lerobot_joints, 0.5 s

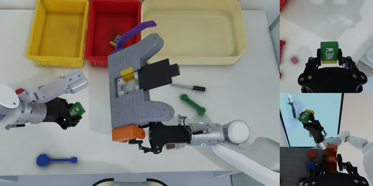R joints 59 58 -94 -101 -114 34 -44, 310 -3 195, -7 99 10, -100 -6 -7, 24. L joints -116 67 118 -122 -87 53 -9, 378 163 153, 26 -39 -88, -81 -58 2, 33. Camera 162 5 857, 37 -3 -93, 2 -100 3
{"right_j1.pos": 59.1, "right_j2.pos": 58.0, "right_j3.pos": -94.0, "right_j4.pos": -101.2, "right_j5.pos": -114.4, "right_j6.pos": 33.6, "right_j7.pos": -44.2, "right_grip.pos": 35, "left_j1.pos": -116.2, "left_j2.pos": 66.6, "left_j3.pos": 117.9, "left_j4.pos": -121.7, "left_j5.pos": -87.2, "left_j6.pos": 52.6, "left_j7.pos": -9.0, "left_grip.pos": 48}

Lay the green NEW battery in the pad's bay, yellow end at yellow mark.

{"right_j1.pos": 59.1, "right_j2.pos": 58.0, "right_j3.pos": -94.0, "right_j4.pos": -101.2, "right_j5.pos": -114.4, "right_j6.pos": 33.6, "right_j7.pos": -44.2, "right_grip.pos": 0, "left_j1.pos": -120.1, "left_j2.pos": 66.7, "left_j3.pos": 118.8, "left_j4.pos": -122.6, "left_j5.pos": -55.8, "left_j6.pos": 31.6, "left_j7.pos": -31.5, "left_grip.pos": 0}
